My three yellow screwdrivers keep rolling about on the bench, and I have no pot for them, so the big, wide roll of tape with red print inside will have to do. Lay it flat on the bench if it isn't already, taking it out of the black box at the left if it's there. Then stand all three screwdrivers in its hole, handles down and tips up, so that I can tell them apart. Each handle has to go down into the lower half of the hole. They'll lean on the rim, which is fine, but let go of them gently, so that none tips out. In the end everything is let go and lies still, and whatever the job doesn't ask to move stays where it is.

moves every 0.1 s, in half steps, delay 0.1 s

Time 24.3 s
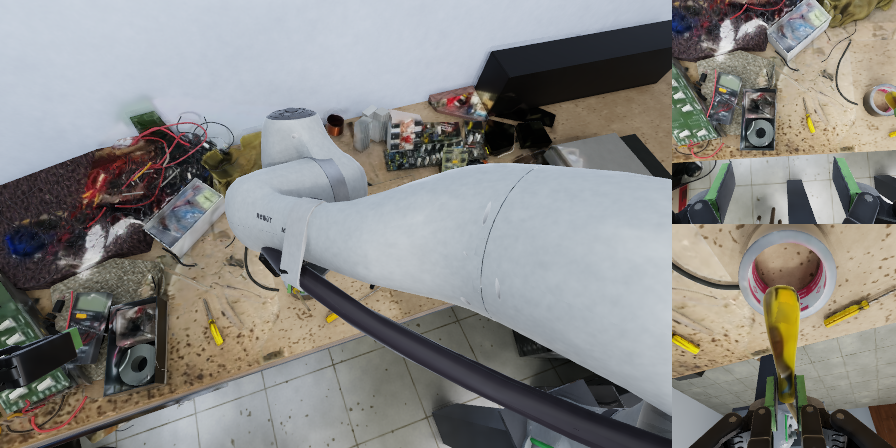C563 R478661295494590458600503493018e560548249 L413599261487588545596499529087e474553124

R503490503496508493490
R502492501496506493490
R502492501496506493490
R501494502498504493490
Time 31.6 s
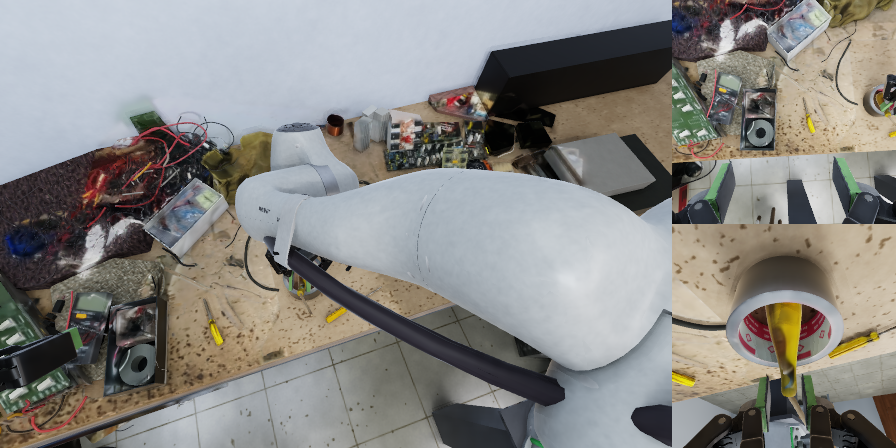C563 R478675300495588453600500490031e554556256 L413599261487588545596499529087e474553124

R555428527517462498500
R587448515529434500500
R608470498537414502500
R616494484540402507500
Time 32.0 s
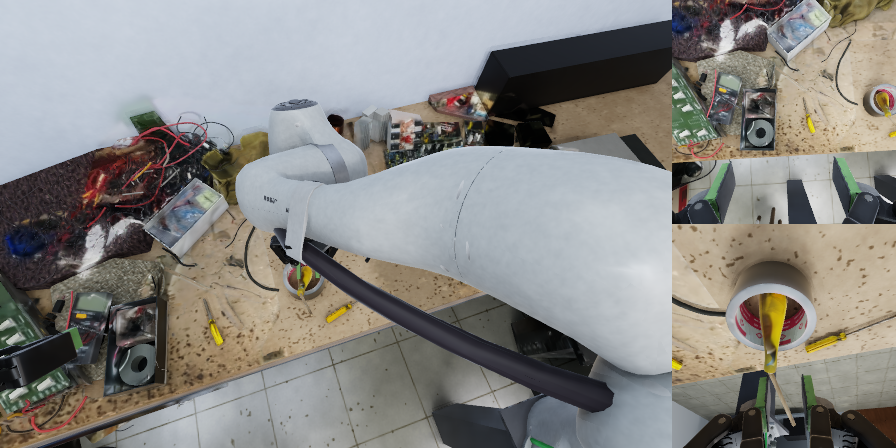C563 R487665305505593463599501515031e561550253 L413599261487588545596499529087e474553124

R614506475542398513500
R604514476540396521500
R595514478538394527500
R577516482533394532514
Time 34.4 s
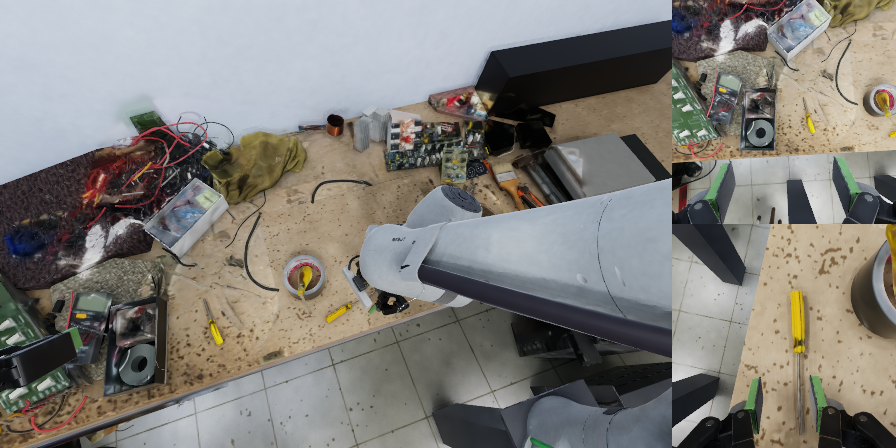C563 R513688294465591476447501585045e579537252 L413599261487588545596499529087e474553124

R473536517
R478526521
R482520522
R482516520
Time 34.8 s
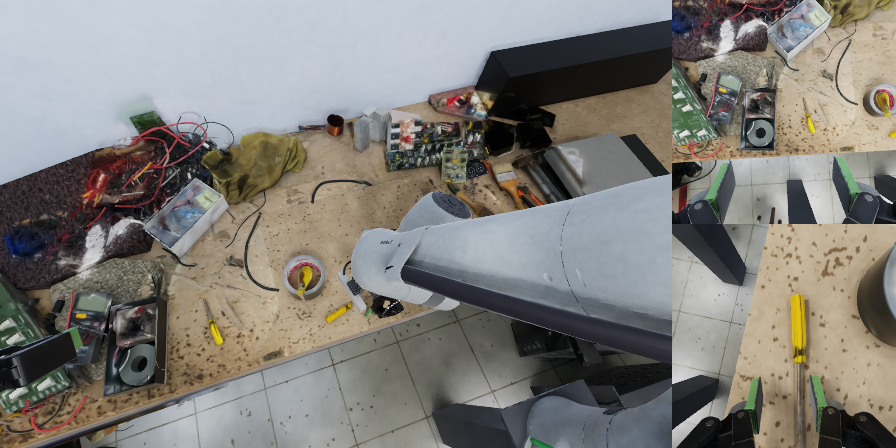C563 R512690293465591476446502584045e576539253 L413599261487588545596499529087e474553124

R482514520
R483514518
R485514517
R491514512
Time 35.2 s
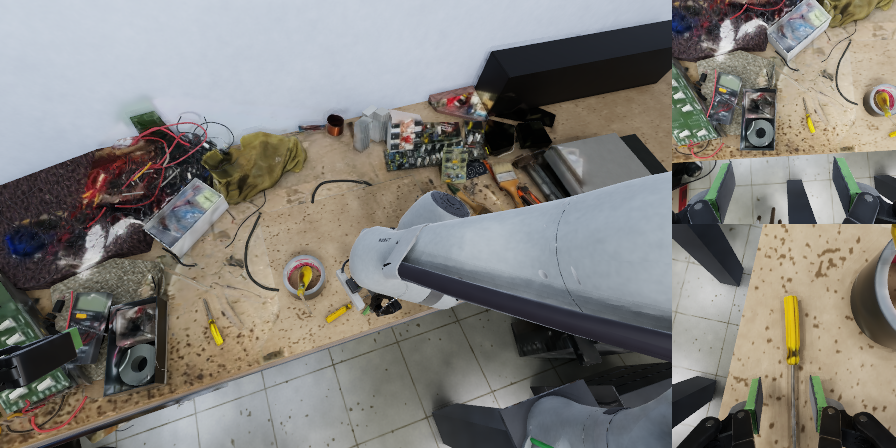C563 R511691295464591477447500585045e575540254 L413599261487588545596499529087e474553124

R496510507
R499504502
hold
R501494498
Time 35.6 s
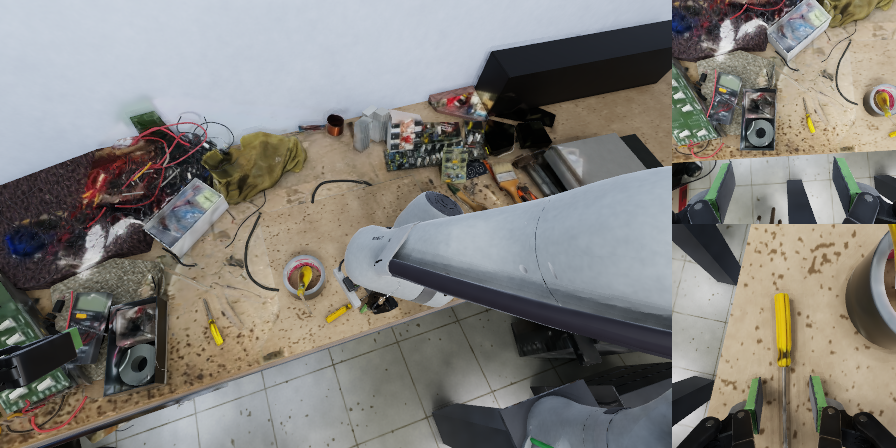C563 R510693296465591478447500585045e573541255 L413599261487588545596499529087e474553124

R501492498
R501492498
R501492498
R501494496
R501494496
R503494497
R502494499
R502494499
R503494497
R503496497
R505498495
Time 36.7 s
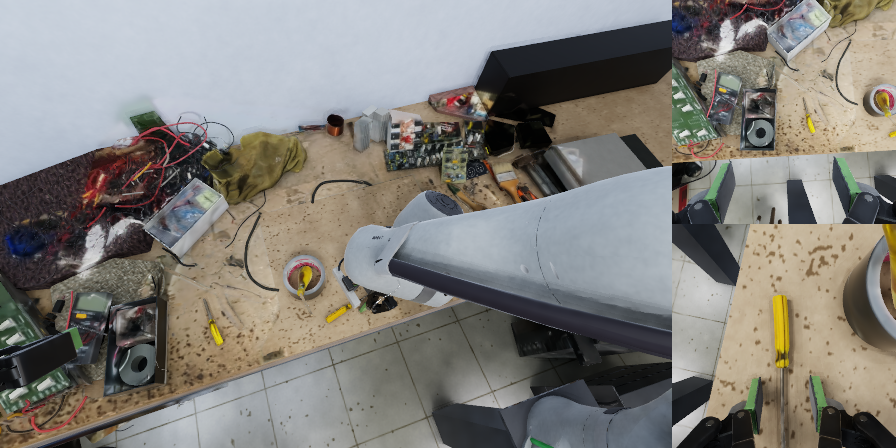C563 R509692297464591478447500585045e573541255 L413599261487588545596499529087e474553124

R505500495
R505500495
R505500495
R503500497
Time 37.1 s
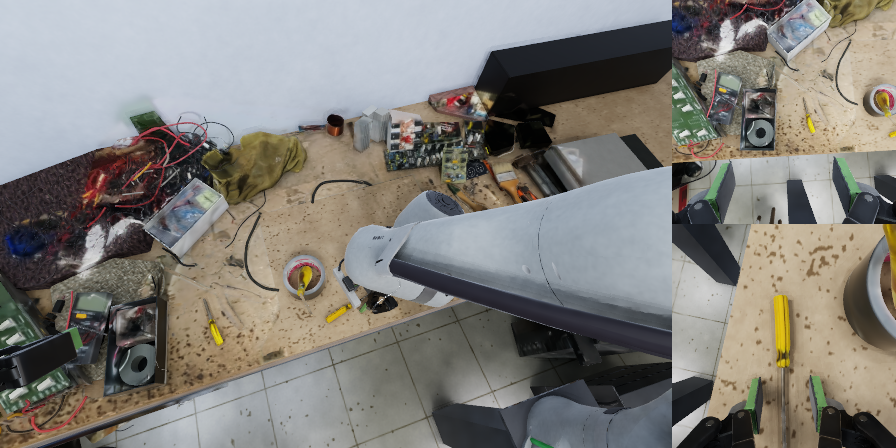C563 R510692296464591478447500585045e574541255 L413599261487588545596499529087e474553124

hold
hold
hold
hold
R500500500500500500460
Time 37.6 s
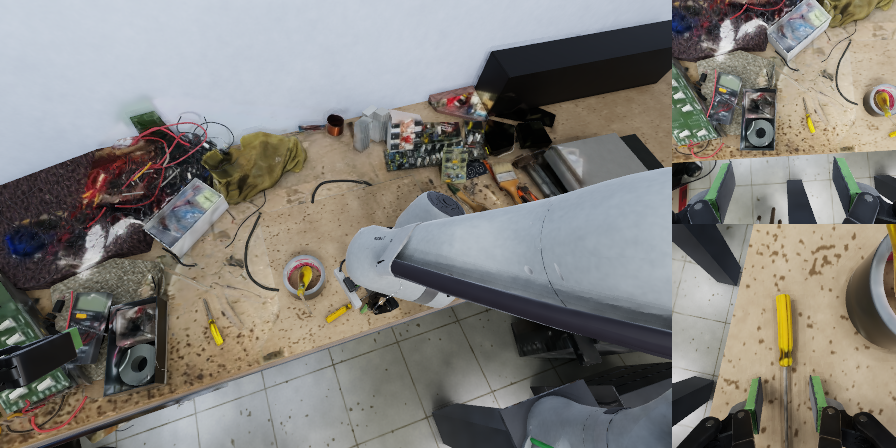C563 R510692296464591478447500585045e574541255 L413599261487588545596499529087e474553124

R500500500500500500460
R500500500500500500460
R500500500500500500473
R500500500500500500488
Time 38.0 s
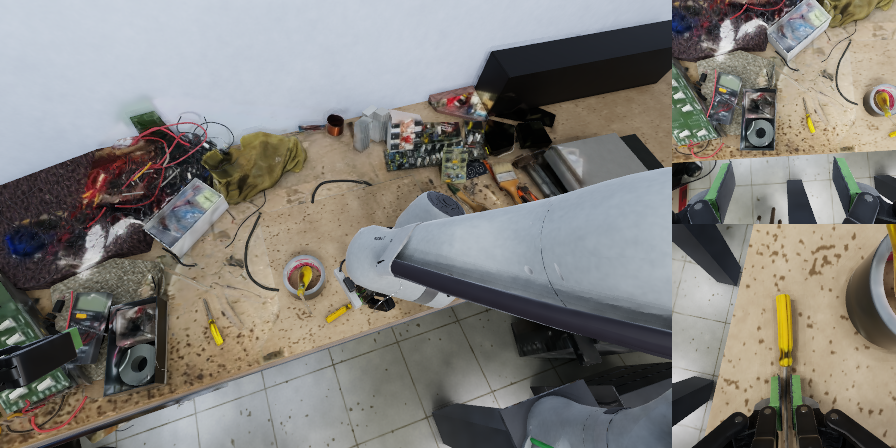C563 R510692296464591478447500585003e574541255 L413599261487588545596499529087e474553124

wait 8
R500470500500502500497
R500442500501506498497
R499416502505528489497
R502406501508546477497
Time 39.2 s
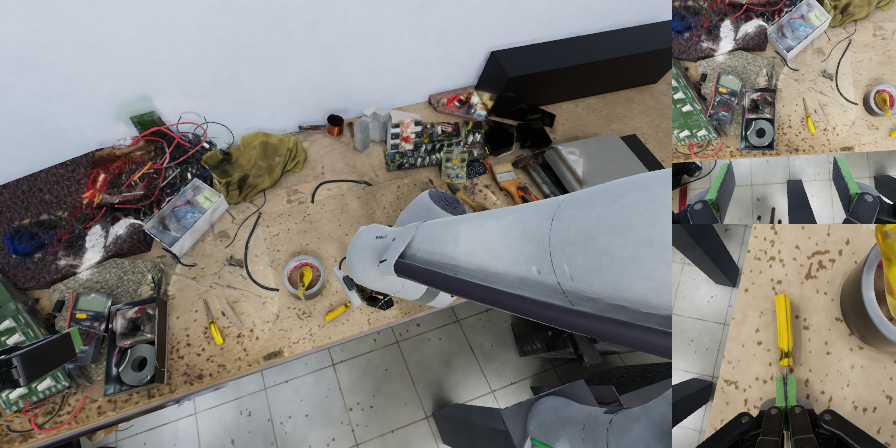C563 R509689297464591479449500586002e576539253 L413599261487588545596499529087e474553124

R503422497508542479497
R503432490508546477497
R508444494508546477497
R510462501506538479497
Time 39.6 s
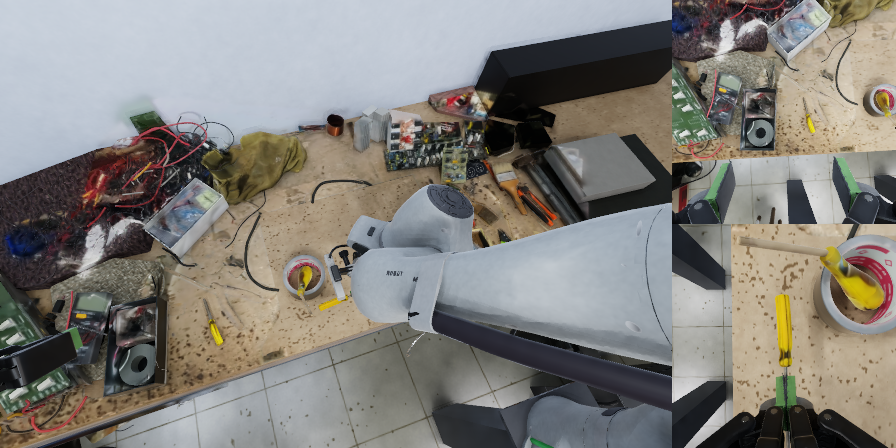C563 R508676296470595491472501596002e585533246 L413599261487588545596499529087e474553124

R508458502506544479497
R505456503504546476497
R506462508503540480497
R503452503500546477497
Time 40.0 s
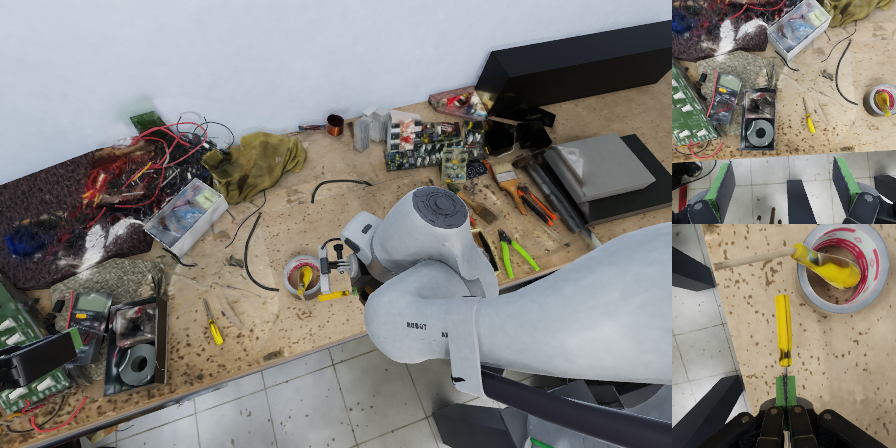C563 R509671297477597498490500600002e589531243 L413599261487588545596499529087e474553124

R506460502499538479497
R504442507497552472497
R497426512493568465497
R491410516491584456497
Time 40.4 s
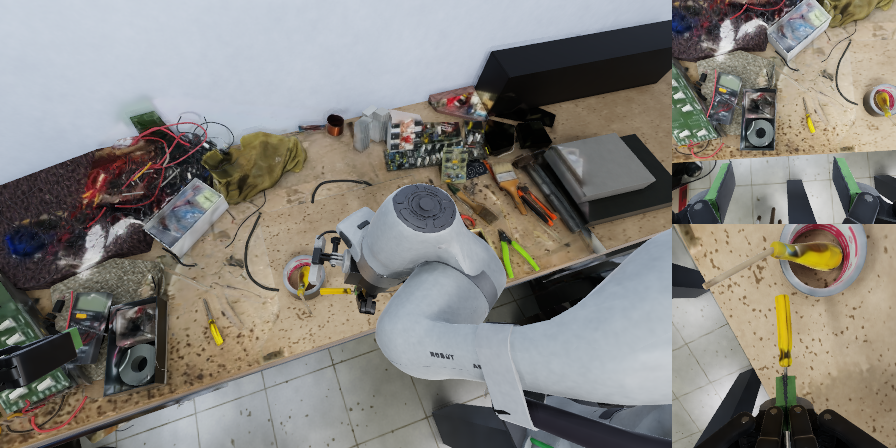C563 R510664294489599499518503598003e594530241 L413599261487588545596499529087e474553124

R480412521486592453497
R472424528484596452497
R458454532480596453497
R445484535475598454497
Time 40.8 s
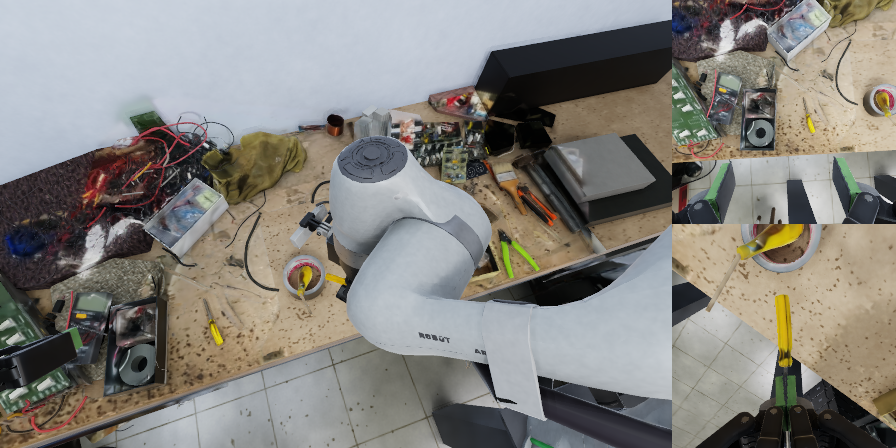C563 R509650293504599490557505582003e594530241 L413599261487588545596499529087e474553124

R427522538467598460497
R416546544462598463497
R407562545459598468497
R405566547456598472497
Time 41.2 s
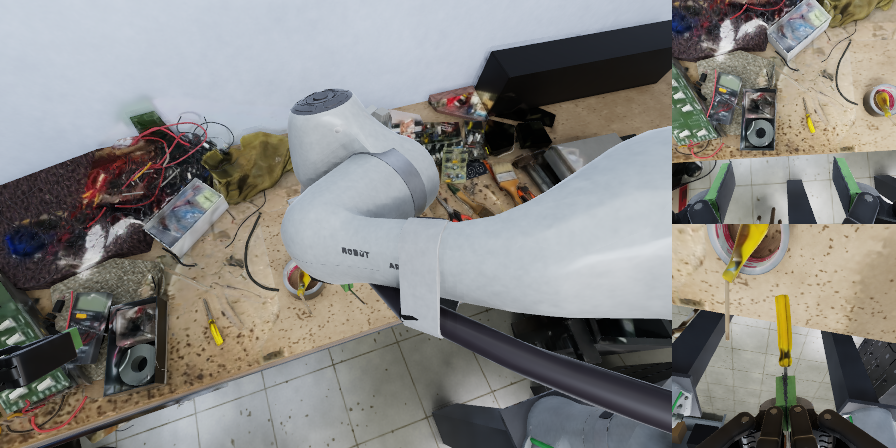C563 R499649294508593465592507538003e580536248 L413599261487588545596499529087e474553124

R410562542456590478497
R417554538459584483497
R436542530469564485497
R452530524476548487497
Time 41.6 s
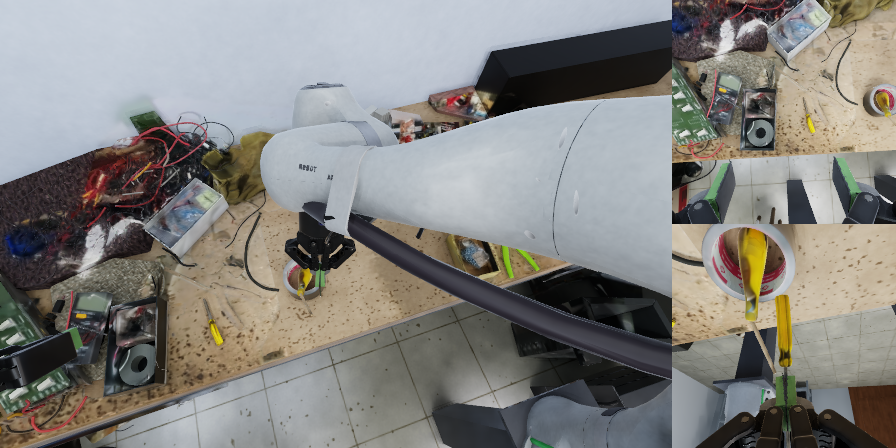C563 R488656297492583445600505494003e569545257 L413599261487588545596499529087e474553124

R469520514486528490497
R479512509492514490497
R486510507494506490497
R488512507496504491497
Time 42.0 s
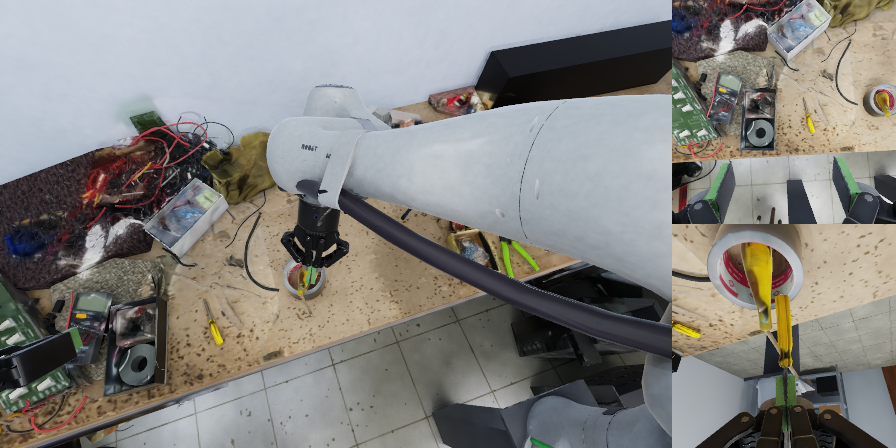C563 R485657298487580442599504483003e567547260 L413599261487588545596499529087e474553124

R490514508496504491497
R492516508496504491497
R491516510498502493497
R493514511
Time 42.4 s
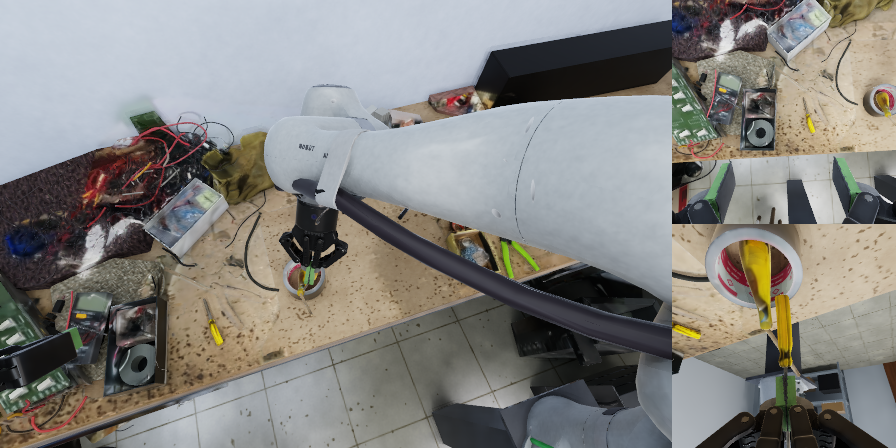C563 R484657298488580441598501481003e566548261 L413599261487588545596499529087e474553124

R495508509
R498502506
R501496504
R502492501
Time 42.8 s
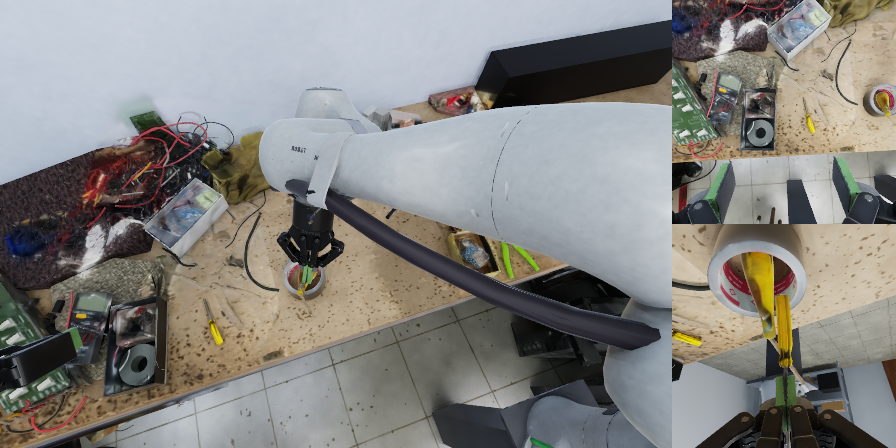C563 R483659299489580441598500481003e564551262 L413599261487588545596499529087e474553124

R504494499
R505496497
R505496497
R505496497
R505496497
R505496497
R505496497
R505496497
R505498497
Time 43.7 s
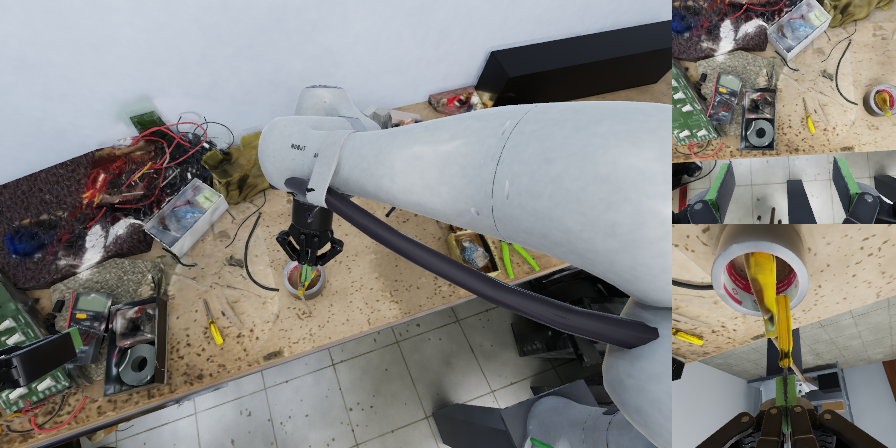C563 R483659300489580441598500481003e564550262 L413599261487588545596499529087e474553124

R505500495
R505502495
R505502495
R505502497
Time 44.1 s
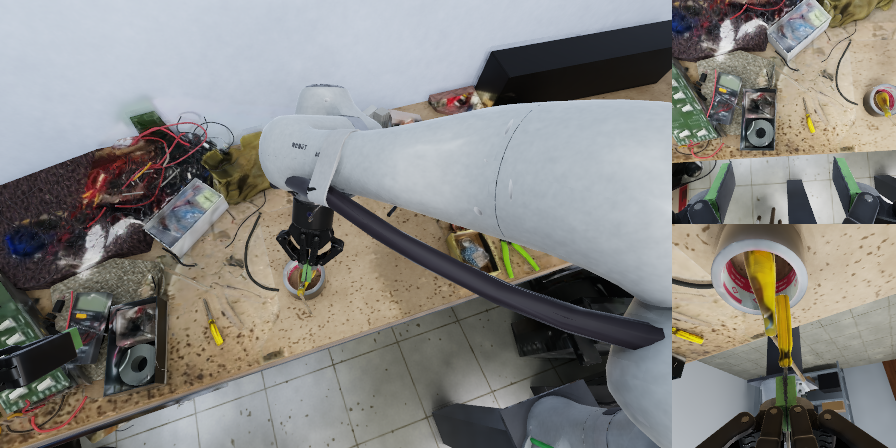C563 R483658299489580441598500481003e564550262 L413599261487588545596499529087e474553124

hold
hold
hold
hold
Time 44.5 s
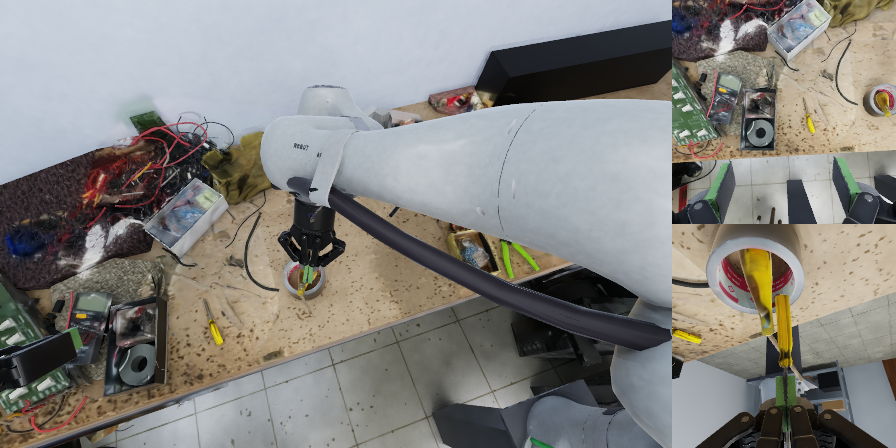C563 R484658299489580440598500481003e565550262 L413599261487588545596499529087e474553124

hold
R491514510502504499497
R485524517502508499497
R485536519502508499497
R487544517502506501497
R488550515
R486554515
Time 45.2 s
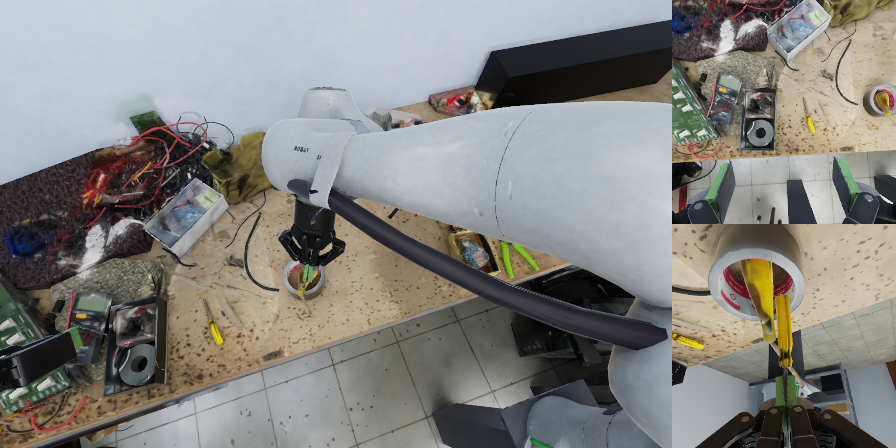C563 R484660300488581442598500479003e564550262 L413599261487588545596499529087e474553124

R486554513
R484554512
R487552511
R487552509
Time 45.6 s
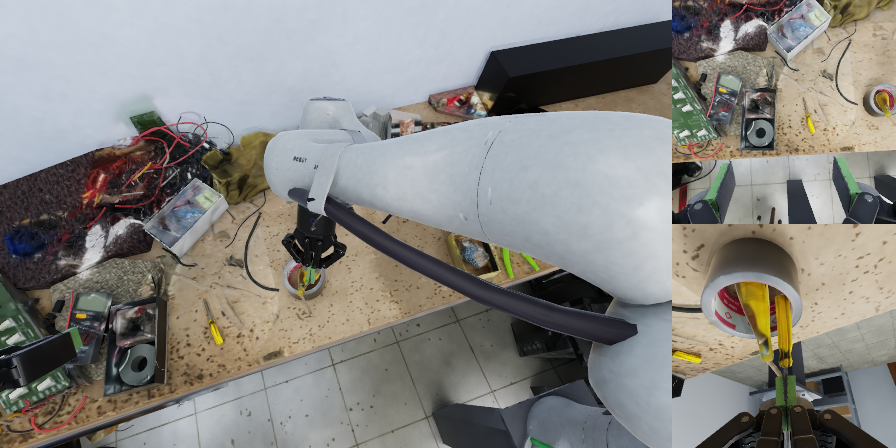C563 R485667301489581443598498478003e562552263 L413599261487588545596499529087e474553124

R488548507497500505497
R488546507496500507497
R488538507496500507497
R485528508498502508497
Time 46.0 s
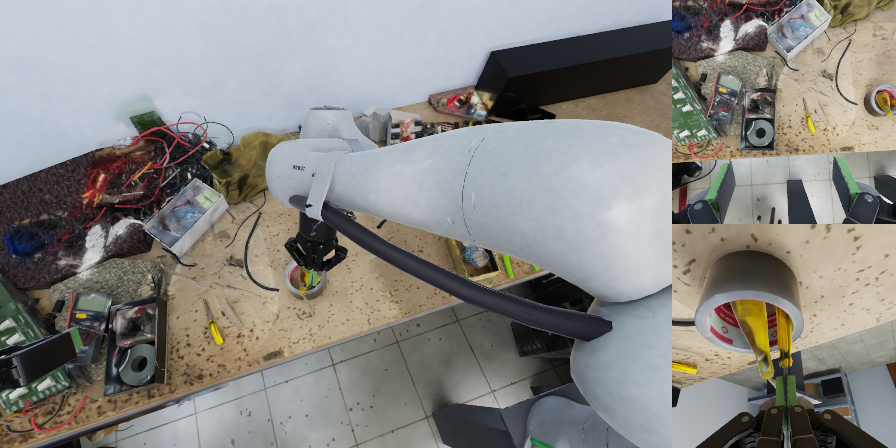C563 R486671301490581442598497479002e561554264 L413599261487588545596499529087e474553124

R483520508498502508497
R483516508498502508497
R484514506498500508497
R484514506498500508497
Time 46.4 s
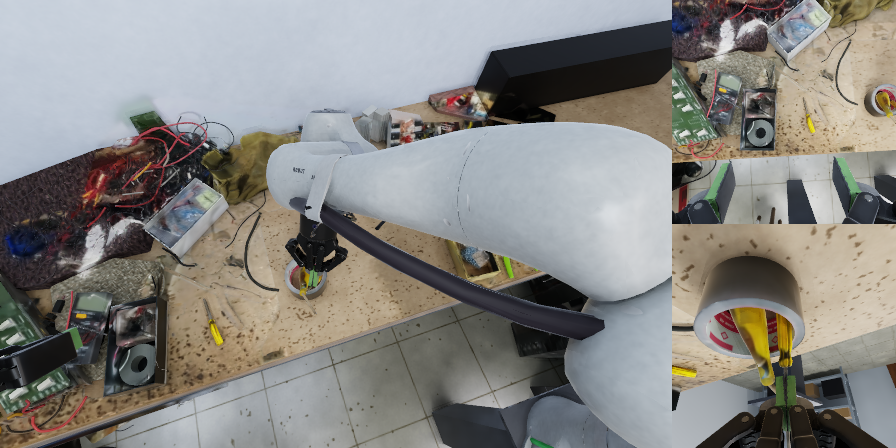C563 R485672301490581443598497478002e561555264 L413599261487588545596499529087e474553124

R486514505496500507497
R488512505
R491508504
R492502506
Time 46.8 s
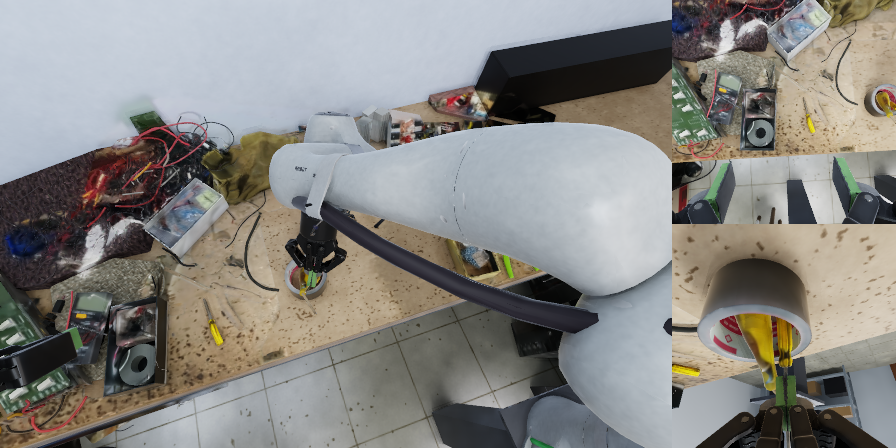C563 R485674302487580441597500478002e561556265 L413599261487588545596499529087e474553124

R491496504
R493494502
R496496501
hold
